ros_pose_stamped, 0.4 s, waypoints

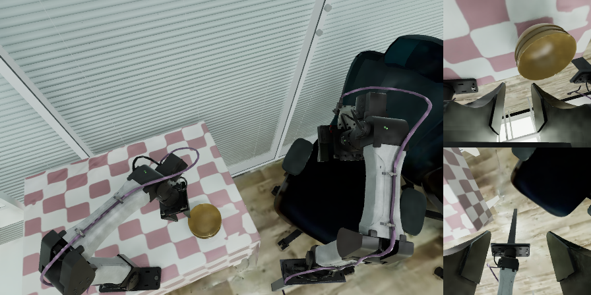R 278 -357 296, 45 0 -89, -1 -100 -1, 87. L 169 126 140, 6 -20 -98, 16 -96 21, 40. Camera -99 1 953, 55 -2 -84, -4 -100 -1
right_pose: {position: {x: 0.2778, y: -0.3571, z: 0.2964}, orientation: {x: -0.973, y: 0.007, z: -0.231, w: 0.003}}
right_gripper: {position: 0.0870}
left_pose: {position: {x: 0.1688, y: 0.1264, z: 0.1396}, orientation: {x: 0.991, y: 0.082, z: 0.019, w: 0.105}}
left_gripper: {position: 0.0401}

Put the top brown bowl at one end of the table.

left_pose: {position: {x: 0.1582, y: 0.1141, z: 0.0865}, orientation: {x: 0.990, y: 0.086, z: 0.006, w: 0.112}}
left_gripper: {position: 0.0400}
